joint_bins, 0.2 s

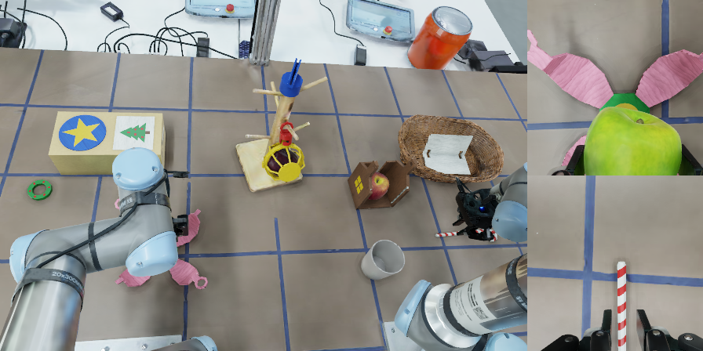R joints 47 -90 139 -139 -89 -137, 353 -516 51, 0 0 -100, 100 7 0, 25. L joints -79 -73 -141 -55 89 12, 320 300 112, -1 -1 -100, -1 -100 1, 76. Camera 1 199 954, 49 -16 -86, -8 -99 14

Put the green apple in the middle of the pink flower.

128 128 128 128 128 128 75 128 122 124 138 128 128 105
